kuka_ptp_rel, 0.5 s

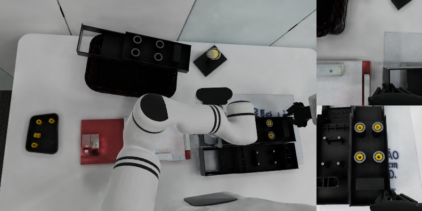R joints 25 76 -116 -47 -92 -72 72, 284 -398 33, -1 26 -97, 100 2 -1, 3. L joints -82 -120 -32 -67 -65 71 90, 235 -60 51, 3 -6 -100, 2 -100 6, 5. Camera 148 208 858, 22 -14 -97, -4 -99 14

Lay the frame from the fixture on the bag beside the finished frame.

R: PTP_REL {A1 0.41, A2 1.10, A3 -0.15, A4 1.98, A5 -0.15, A6 0.70, A7 -1.20}
R: GRIP(0.0)
L: PTP_REL {A1 -0.53, A2 -0.28, A3 2.16, A4 1.36, A5 -1.15, A6 -2.30, A7 -0.09}
L: GRIP(0.0)
